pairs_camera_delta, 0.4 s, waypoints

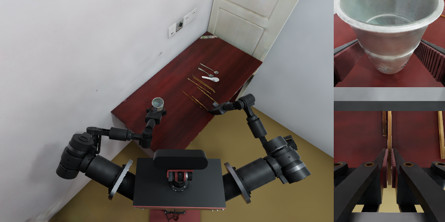R 325 1 1417, -23 10 97, 76 -60 24, 5. L -63 -29 1414, 14 -43 89, 99 11 -10, 76. Camera 1293, -2 -48 -88

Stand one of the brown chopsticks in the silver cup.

R: position x=-9 y=-72 z=-92 rotation rx=+4.7 ry=+16.7 rz=-19.6 grip=-5 | L: position x=+86 y=-66 z=+31 rotation rx=+0.8 ry=+7.2 rz=+13.1 grip=-41
